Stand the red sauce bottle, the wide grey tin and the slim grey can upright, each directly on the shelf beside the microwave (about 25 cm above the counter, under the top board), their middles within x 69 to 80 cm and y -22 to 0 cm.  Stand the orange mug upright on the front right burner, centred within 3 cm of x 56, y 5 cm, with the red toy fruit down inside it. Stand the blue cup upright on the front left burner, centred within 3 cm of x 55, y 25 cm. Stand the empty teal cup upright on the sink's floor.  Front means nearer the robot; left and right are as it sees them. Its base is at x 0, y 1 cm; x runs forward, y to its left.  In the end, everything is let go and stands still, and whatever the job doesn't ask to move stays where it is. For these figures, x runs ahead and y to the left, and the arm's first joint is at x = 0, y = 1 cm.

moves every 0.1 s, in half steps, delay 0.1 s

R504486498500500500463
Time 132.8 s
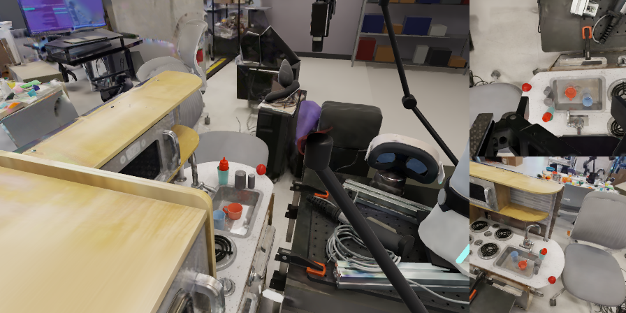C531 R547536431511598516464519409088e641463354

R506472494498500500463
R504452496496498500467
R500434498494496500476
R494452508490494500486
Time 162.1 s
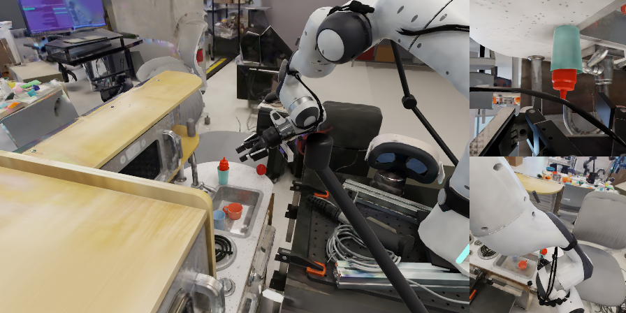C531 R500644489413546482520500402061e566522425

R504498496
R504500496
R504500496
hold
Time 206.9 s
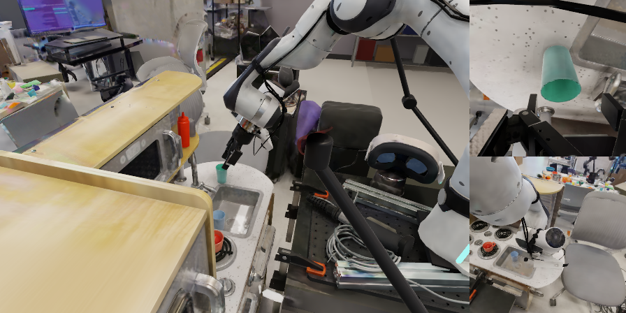C531 R486651485451587497503499400071e571515427

R478546520
R482538520
R486530518
R488524518
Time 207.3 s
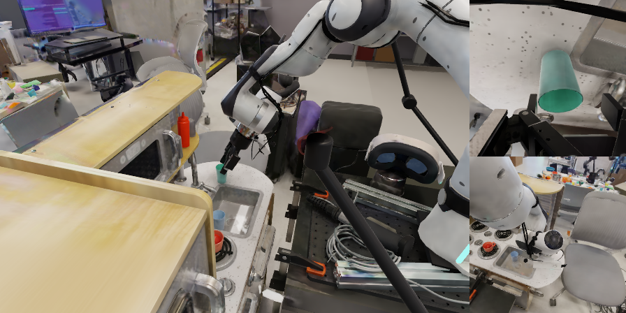C531 R484656484451587497503498400071e570520428

R488520516
R488518516
R488518516
R488518516
R488518516
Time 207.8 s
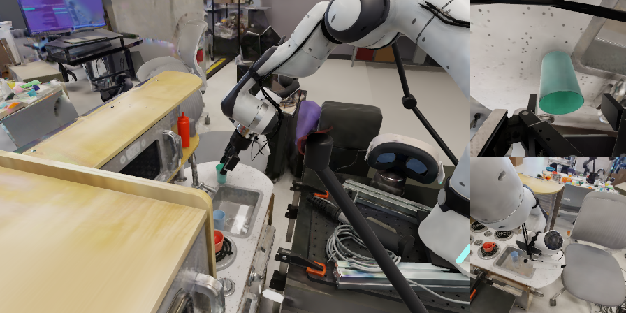C531 R484656484451587497503498400071e569521428

R490518516504500502460
R492514512502500502460
R496508508502500502460
R498502506502500502460
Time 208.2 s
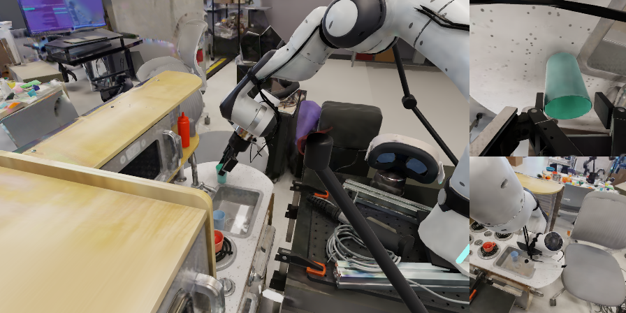C531 R483659486450587498502499400053e569523428

R500498502502500500460
R502498498500498500460
R506484492500498500460
R510470490
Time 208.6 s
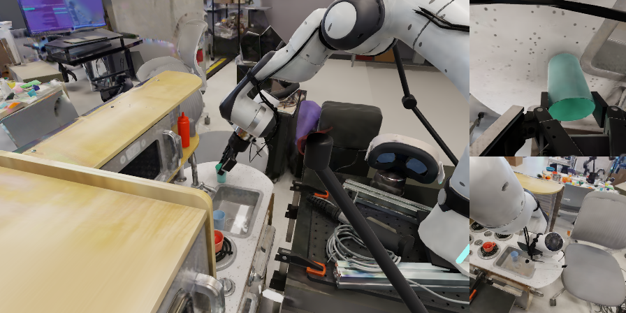C531 R483659487450587499502500400049e569524428

R510432490
R512394488
R514370484498496500490
R518362476496494498490
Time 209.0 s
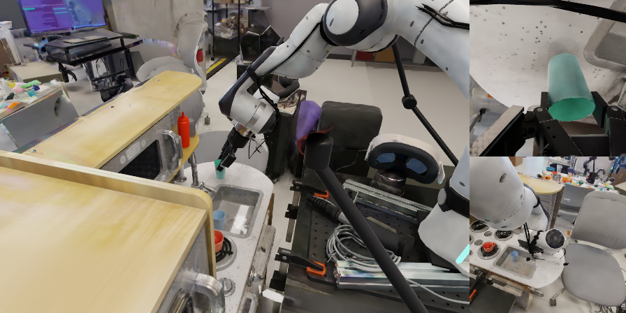C531 R481653489449586500503502400049e569520427

R526392458494494496490
R536424442490494496490
R549480416490492494490
R559522398490490494490
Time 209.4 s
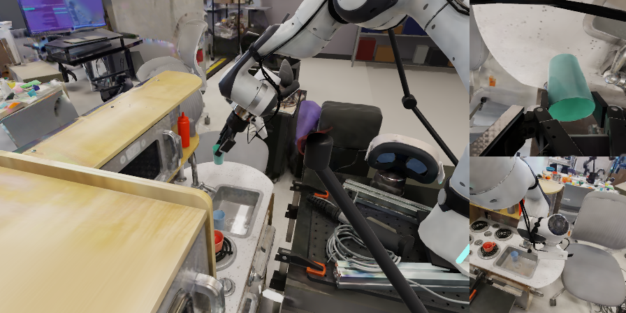C531 R480639489448586501506505400049e571510424

R567564380490486496490
R571588376494482500490e548514540
R569602380496482500490e552536554
R563608390496482502490
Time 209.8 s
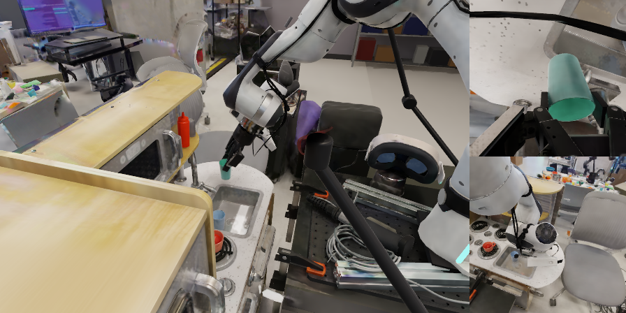C531 R489649473452587495513501401049e573510426

R549598412496488502490
R534584430498492504490
R518562454498496504490
R506548472
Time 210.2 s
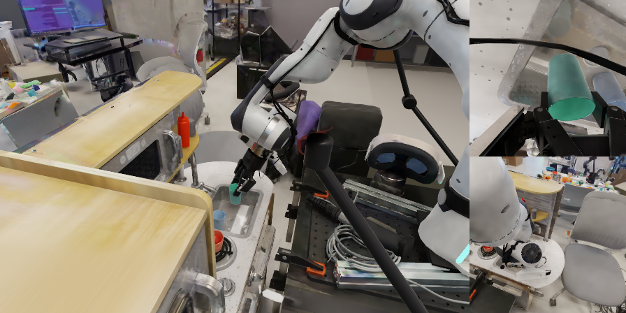C531 R497666461453588491519500402049e578519433

R496530488
R492520496
R490512498500500506490
R490508498500500506490
